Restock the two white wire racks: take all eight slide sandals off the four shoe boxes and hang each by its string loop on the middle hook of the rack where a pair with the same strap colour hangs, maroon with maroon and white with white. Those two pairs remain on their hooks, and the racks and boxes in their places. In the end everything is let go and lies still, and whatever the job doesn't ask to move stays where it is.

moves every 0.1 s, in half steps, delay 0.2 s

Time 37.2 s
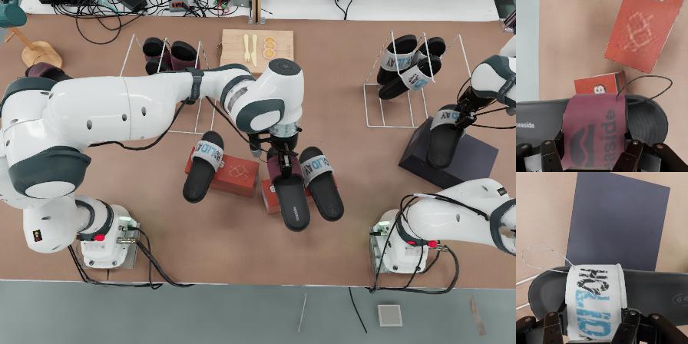C571 R668727377498599487467488406059e652612276 L521715327506595471489530595067e408620306

R485482480499504504490 L486504500503496507490
R485482482501504506490 L489502502504496505490
R486484488502504504490 L492500501
R491490491 L496498499
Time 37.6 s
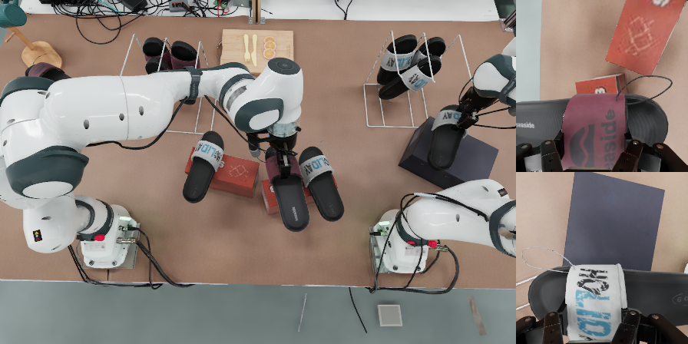C571 R668725375498599487466487407059e652612274 L520715327505596471487530595067e407619306

R493496495 L497496498
R496502499 L497496498
R499504502 L497496498
R500504503 L498496499
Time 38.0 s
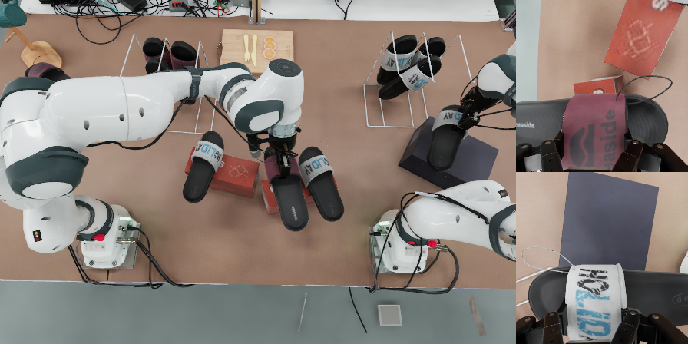C571 R667723374496599488465487407059e652613271 L519716327504596472486528595067e407619306

R502502504 L497496500
R502502504 L497496500
R502502504 L497496500
R502502504 L497498500
R502502504
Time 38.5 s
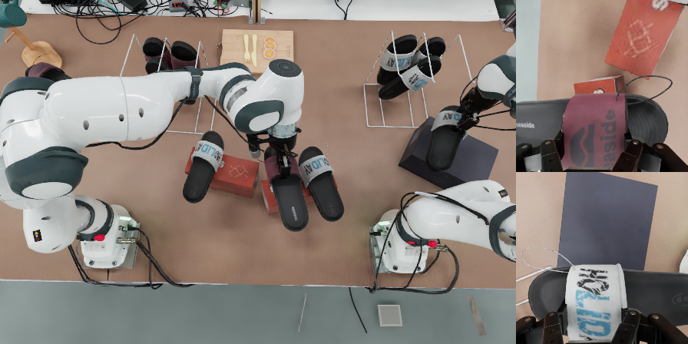C571 R666723373496599488465487407059e652613270 L520715327504596472486528595067e407619306

R502502504
R504502505
R504502505
R504502505
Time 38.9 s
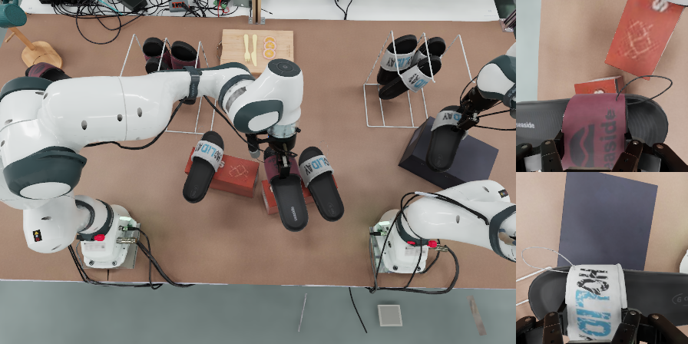C571 R666723373496599488465487407059e652613270 L519715327504596472486528595067e407619306

R504502505
R504502505
R504500505
R504500505
R502500504
hold
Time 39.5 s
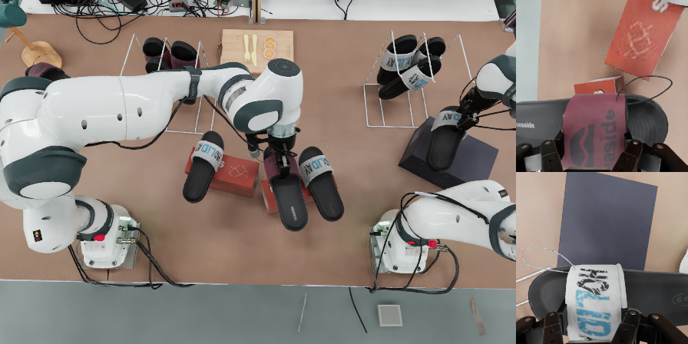C571 R667724373496599487465487407059e652613271 L519715327504596472486528595067e406619306

hold
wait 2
R510494493495484494490 L470488491488514499490
R522488486489468488490 L437474482476530500490
R545476475477440477490 L385456468456550496490
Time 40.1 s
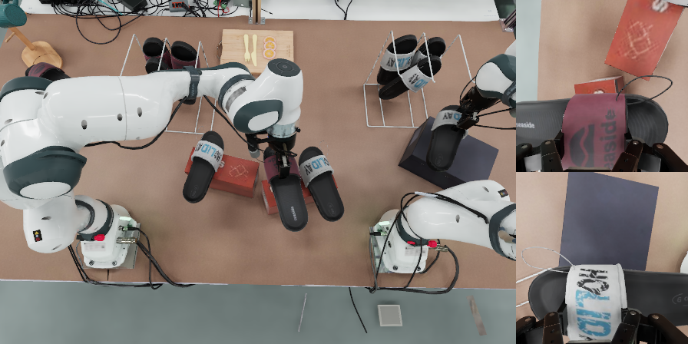C571 R667724374497599487465487407059e652613272 L519715327504596472486528595067e406619306

R563464466468418465490 L354438458440564492490
R570456466463412462490 L333430453430570488490
R571454472463414462490 L326430448427572485490
R571450479463416462490 L330436446427572483490
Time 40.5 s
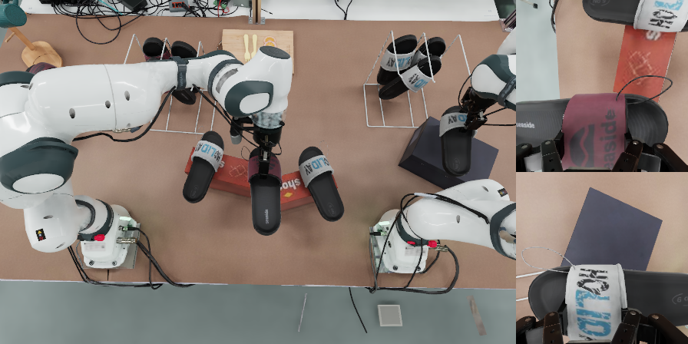C571 R672721371511597480491481402059e652613273 L502710324493589454508546588067e402617308

R575448484462416463490 L334440444425570481490
R571446489461418465490 L344448446425566481490
R569444492461422465490e488500489 L354454453424562483490
R564442496461422465490e490502483 L361458461424558483490
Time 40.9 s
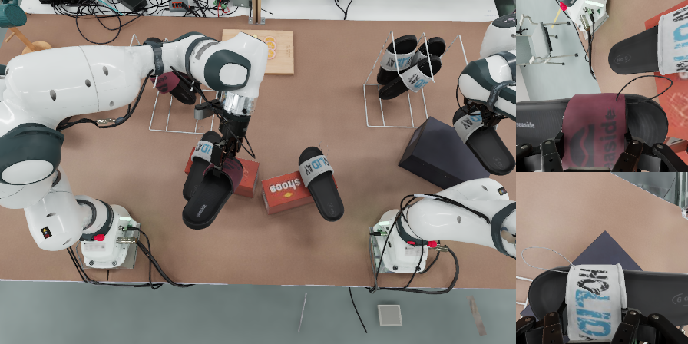C571 R681715369538589475527463411059e651612274 L473700318473568432539572557067e396615310

R562442499459422464490 L363464469424558483490
R560440501459424464490 L366470479424558486490
R558440502458426466490 L371474485423558487490
R553436505458428466490 L382480490424558490490
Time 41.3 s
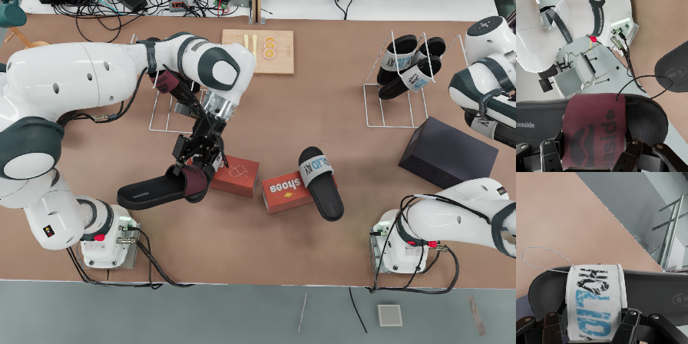C571 R688708371558578478548445432059e649612274 L452694313455546423553582519067e395615312

R547430506460428467490 L391482494425556491490
R541428507460430467490 L405484499427552495490
R534428507461432468490 L414484500429548496490
R527430510461432468490 L425486506431544498490
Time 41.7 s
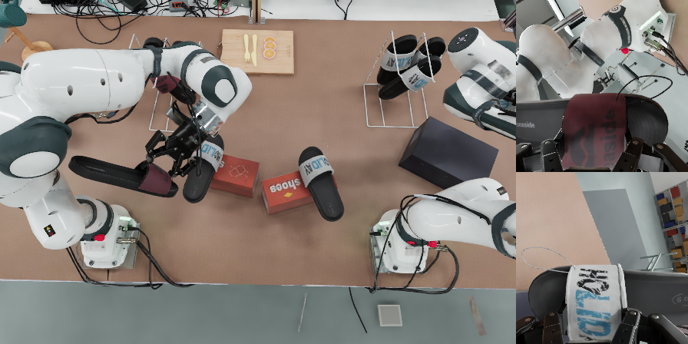C571 R695700376578562489557423470059e649612273 L429689311431519430555577468067e397616313

R522430511464432467490 L430486509434540500490
R516434516464434467490 L438488512436538501490
R510436517465436470490 L444490514437538502490
R503436517466436469490 L452492515439534503490
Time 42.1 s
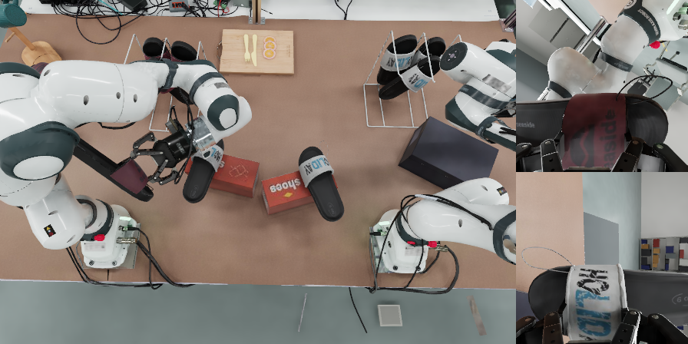C571 R699691381587548505548413505059e651614267 L416687312416501446543562434067e400617313

R499436519464438467490 L458494517442532506490
R493438517465440466490e504558397 L462496520444530507490
R488440514467442467490 L465498522443532508490
R484440513467442464490 L472498522444528510490
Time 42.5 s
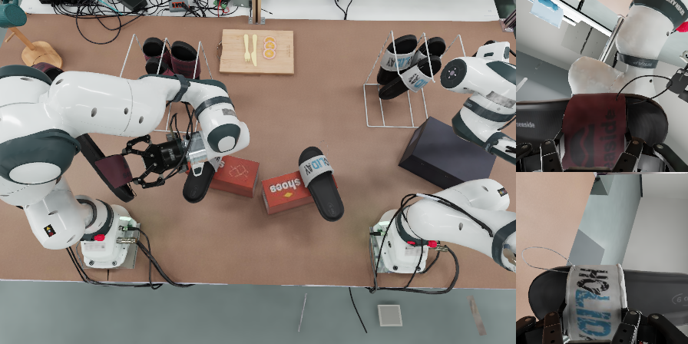C571 R700685386589540521532411532059e653618259 L408686313408490463529545415067e401617311

R479440512467442464490 L478500521449526510490
R474442509468444463490 L482502522449526510490
R473446508469446464490 L483504525448528512490
R470452504472446463490 L486508527448528512490
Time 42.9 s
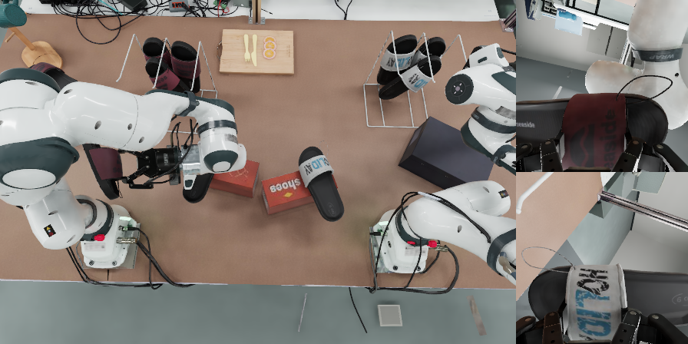C571 R697678392586533540507416554059e653623251 L402686317403481482513525404067e402617310

R466454503472446463490e488570416 L489512526448528512490e511504498
R464458499472448463490e483568420 L490516527449526513490
R462458495473450462490 L492520529449526513490
R460462491476452458490 L493524534449524513490
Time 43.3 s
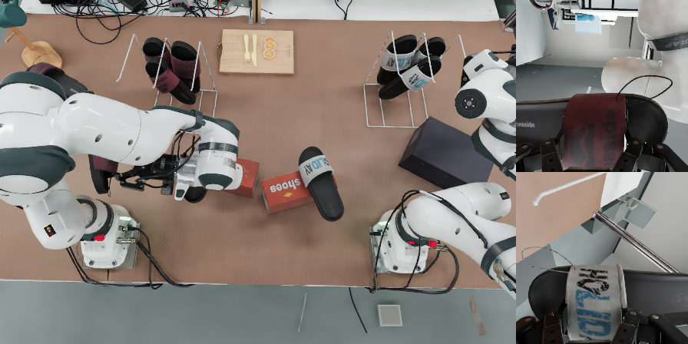C571 R692672397576528559475430566059e653629242 L400686321403475505494501400067e403617307

R457466492476450458490 L495526535448526515490
R452470488477450457490 L498526538447526516490
R450474487478452458490e470552445 L499526536447526516490
R445478481481450455490e463548449 L502526538446528518490
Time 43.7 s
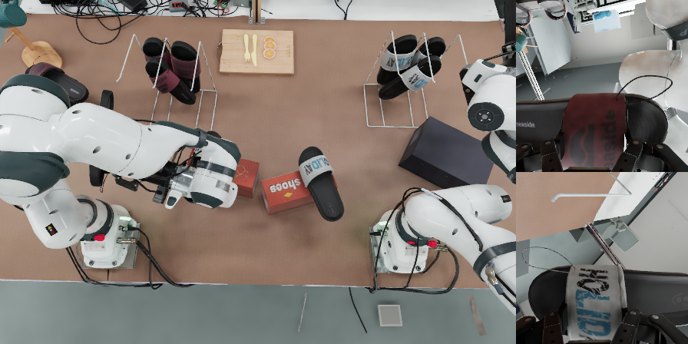C571 R686669399564526572447447566059e650633236 L399689326407473525480480404067e402617306

R442482478480450452490 L503526541446528518490
R438490473480448449490 L505526545446530518490
R435494471479446446490 L505526548445530520490
R425504464480444445490 L512526552443532521490
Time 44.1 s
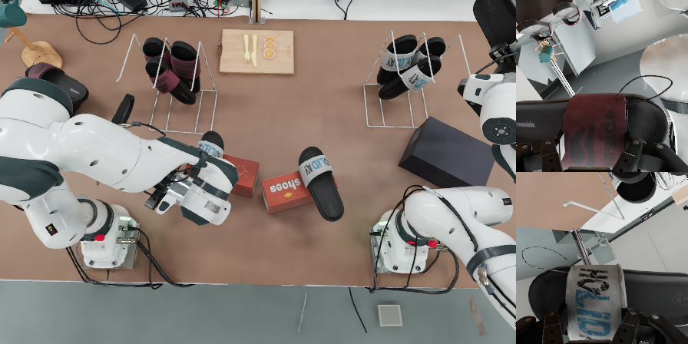C571 R678667400549526583423468555059e647636233 L401694332415474546468456416067e402616304

R420510461480440442490e448520476 L516526558441534525490
R411522452479436436490e451516480 L522526562440536526490
R408536447480432432490 L527526566442538527490
R408552440478430428490 L533526567442540530490
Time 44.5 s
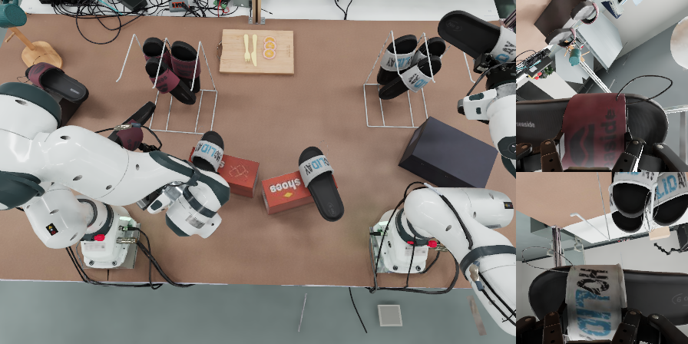C571 R668668399532527591407492535059e642636232 L404699339426481564460436434067e398614300

R405566438476428427490e487502498 L538526571443542533490
R407578437474428426490 L544528573440544536490
R415584440473430424490 L549528573441546539490
R426590445472430422490 L550528572442548537490
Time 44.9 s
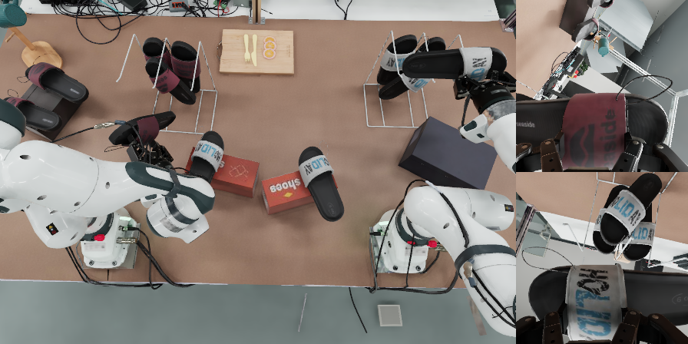C571 R651676390504533594405531493059e638636231 L411707351446496584459414469067e386610290

R430596450469428419490 L549528569445548537490
R435600457469426419490 L548526561447548536490
R440604460469426419490 L545526554449546535490
R451600465473430424490e510436573 L542524544453544533490
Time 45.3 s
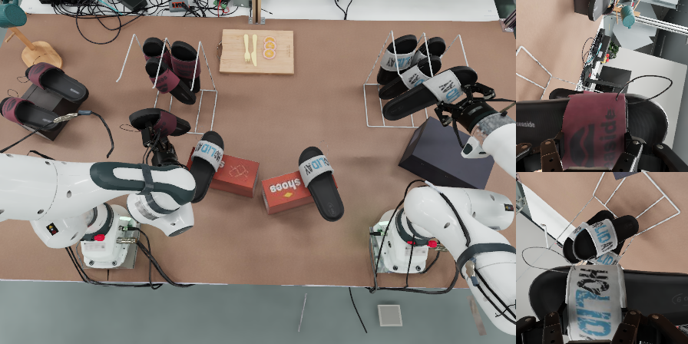C571 R641688382489545589427557462059e638634232 L419713361464512593470405501067e373609282

R461594468474432430490e499436575 L540522540456542530490
R475584477478442441490 L534518541463538525490
R485572487481450447490 L529516542468532521490
R491546509487464464490e496450575 L519508543480522515490
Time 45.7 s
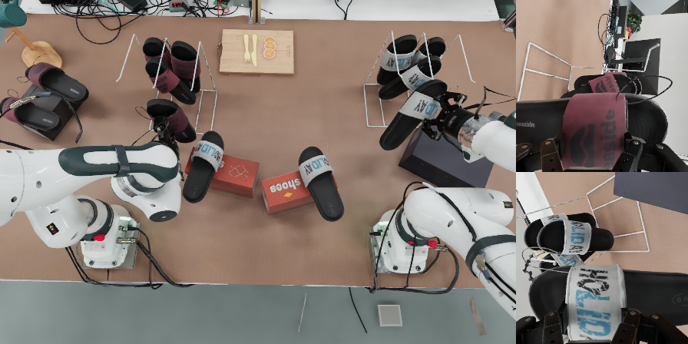C571 R631703377480562576470570435059e641627241 L426718369482531593488405529067e361609277

R496526527492476477490e497456574 L514502542488514511490
R503510527496488485490 L514496529493508507490
R506506519499494492490 L515494518494506505490
R506502509500496493490 L517492510497504505490
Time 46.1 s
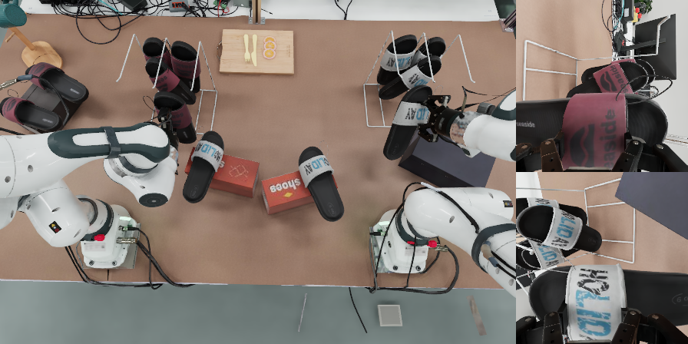C571 R629711377479572566497567426059e641619252 L428721376491541591500409541067e359610277

R504498505 L519492508498504503490
R502496504 L519492508498504503490
R502496501 L519492508498504503490
R502496501 L515494506
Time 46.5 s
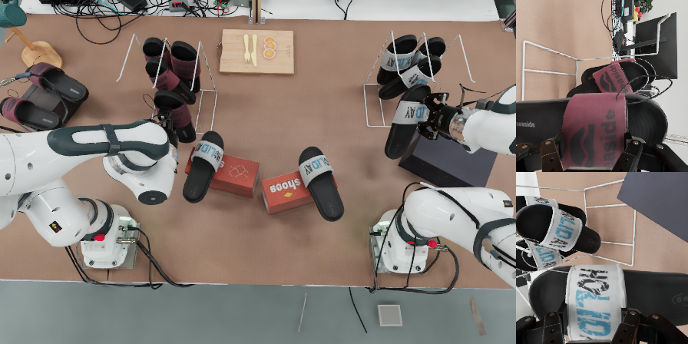C571 R629712379479574564500566425059e640617256 L428721377491542591500409542067e359610277

R503496500 L511498505
R503498500 L506502502
R504498498 L503506500
L502506497
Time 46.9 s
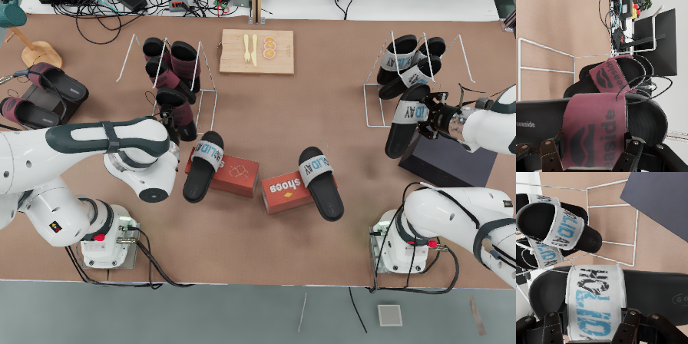C571 R629712379480573565502566425059e640617256 L430719378492542590502409542067e359610277

L502506497
L502506497
L502506497
R497498498 L501504498
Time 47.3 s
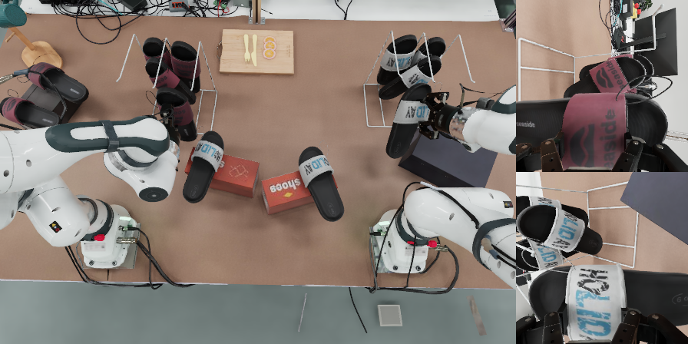C571 R630712379480573565502567425059e640617256 L430719378492542590502410543067e359610277

R497498498
hold
hold
hold
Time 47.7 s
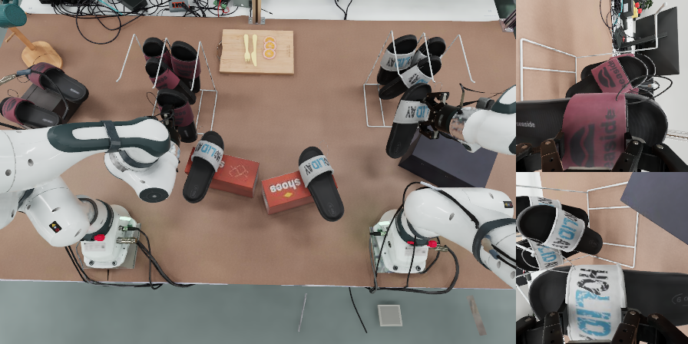C571 R630712379480573565502567425059e640617256 L430720377492543590503410543067e359609278

hold
hold
hold
hold
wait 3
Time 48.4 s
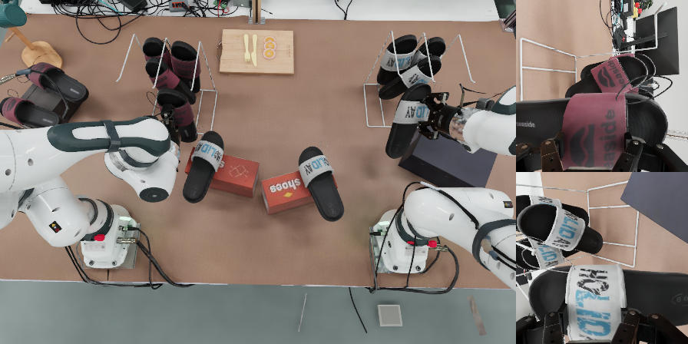C571 R629712379480573565502567426059e640617255 L430720378492543590503410543067e359609278

hold
R501504513502502501490 L500498510500502497490
R500506527504504501490 L502496521502502494490
R499508536507506500490 L503496527501504491490
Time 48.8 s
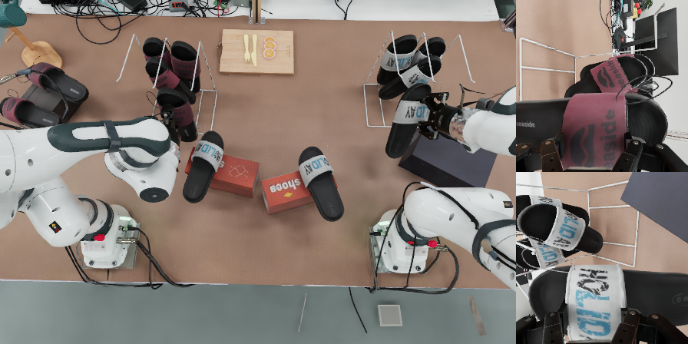C571 R629712379480573565502567426059e640617255 L430720378492542590502410543067e359609278

R497510539507504500490 L504500530500504490490
R495512528 L504504522497502493490
R496512517e511490522 L501508513
R498512510e505490521 L501508508
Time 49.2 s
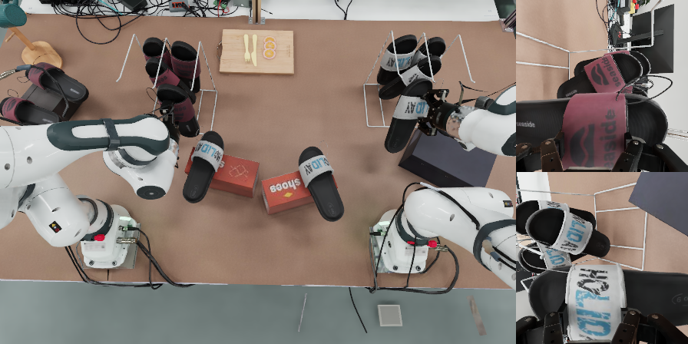C571 R630711383483570570499571429059e641617255 L431718381496540592500408540067e359609279

R504514505 L502508504
R510518502 L502508504
R510518502 L500506503
R508518516497502500490 L503506517498502496490
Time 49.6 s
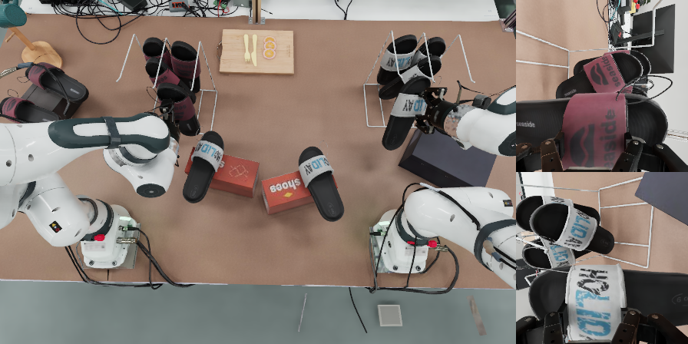C571 R628711385482568571499572431059e642617255 L431718382496540592499408540067e359609280

R504516530500504500490 L505502528499504494490
R498514540503504500490 L508502537501504491490
R490510545504504501490 L507502542502504490490
R486510554507504500490 L509504550504504488490
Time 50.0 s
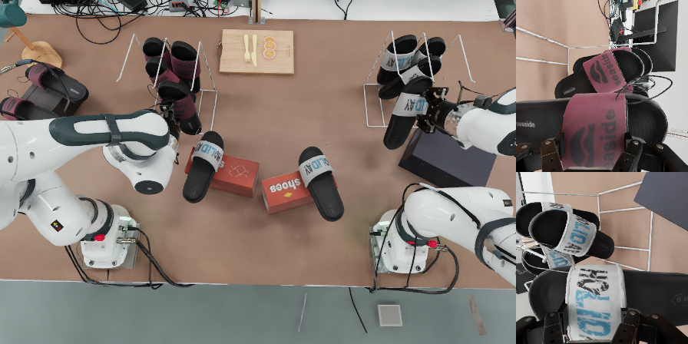C571 R630712387484568571498572431059e643617257 L432719385498540592498408540067e361609280

R486512558510504500490 L510508556503506485490
R487512564510504500490 L512508560502506487490
R484510567512504501490 L509508563502506487490
R485506570512504501490 L511504564501506491490
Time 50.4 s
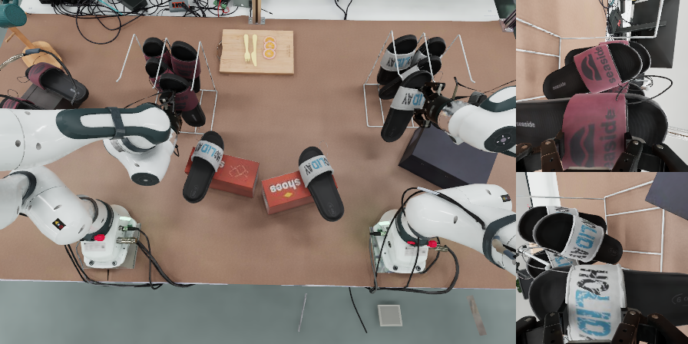C571 R631714393487565575495575434059e648616260 L433718391503537593493408538067e363608283

R487502574512506501490 L511504564502506494490
R487498577513506499490 L511504564502506497490
R486496578513506499490 L509504563502506497490
R486498578513506499490 L505508555502506504490
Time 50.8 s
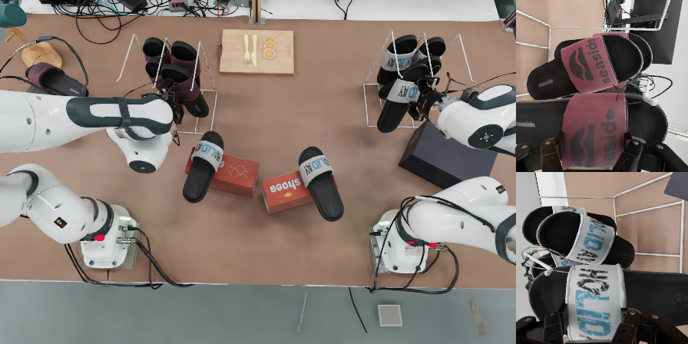C571 R630716403492560579493579439059e659617267 L433719402509535593490407535067e368608291

R486498578514504498490e532496576 L502512546502506511490
R486498561511502498490e526498560 L502510528501504513490
R493504541508498489490 L497514515501502520490
R502508526503496478490 L491518509502502531490
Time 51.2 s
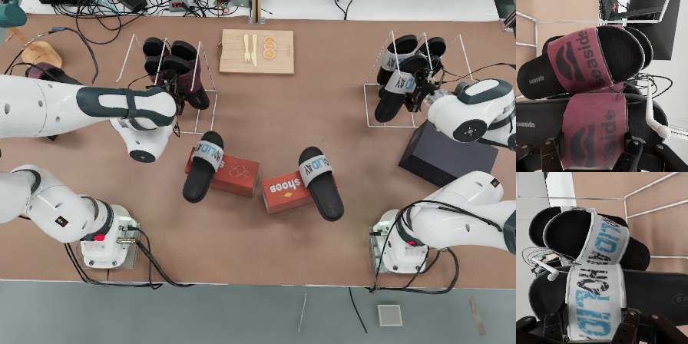C571 R630717412497556583491582444059e664616275 L433720410511533594493406534067e371608297

R504512515502496470490 L485520507503500537490
R503516510500496468490 L484520506505498535490
R500518507499498470490 L485518504502496531490
R498518503498498474490 L487516501502496528490
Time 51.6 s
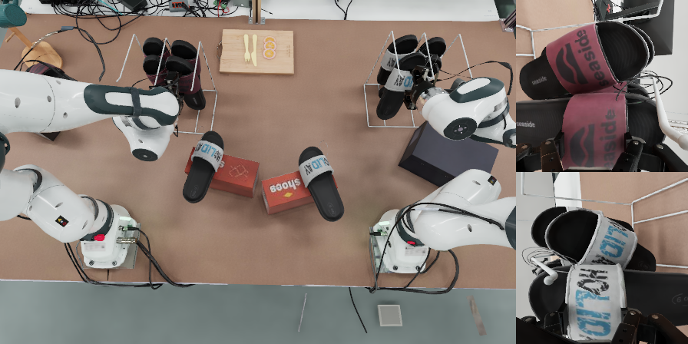C571 R631719415502555584499584445059e664615280 L432723412509534594505406533067e374608300

R496516502499498477490 L486512500502496526490
R497512500499498477490 L484510498503496524490
R497510500499498480490e448482515 L483510500503496524490
R493508500499498484490e450484511 L487506498503496520490
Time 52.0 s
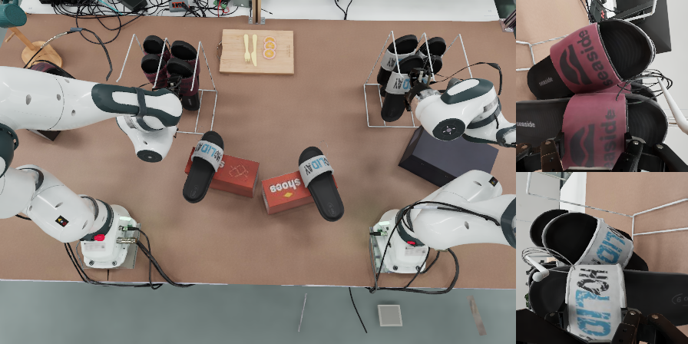C571 R633722415509555583509582444059e658613283 L431726413505534594516407533067e376609303

R492506501500498490490 L490502498502496514490
R489502502 L491498496500496510490
R488502504 L492496494500496507490
R486500502 L492496494500496507490
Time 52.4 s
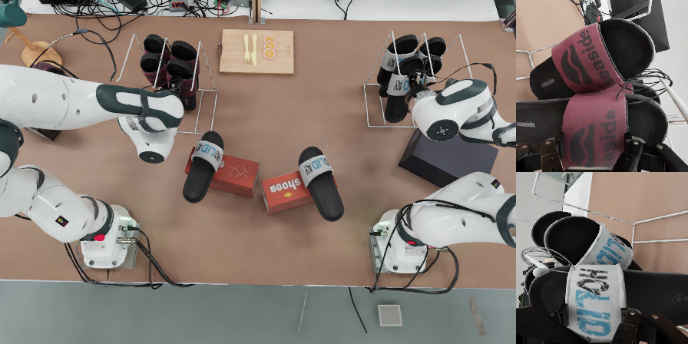C571 R634723415513555582516581443059e654611284 L430728413504533594522408531067e377609304

R486500502 L492496494500496507490
R488500504 L493496495501496506490
R490498503 L495496497
R493498503 L497494498
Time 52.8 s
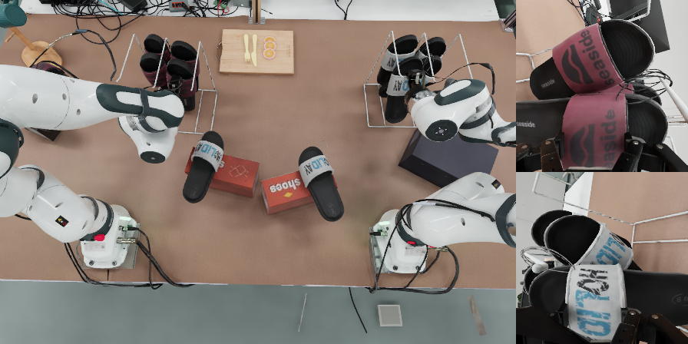C571 R633724415513555582517581443059e653611284 L429728413502533594524408532067e377609304

R493498503 L497494498
R493498503 L497496498
R495498504 L498496499
R496498502 L497496498
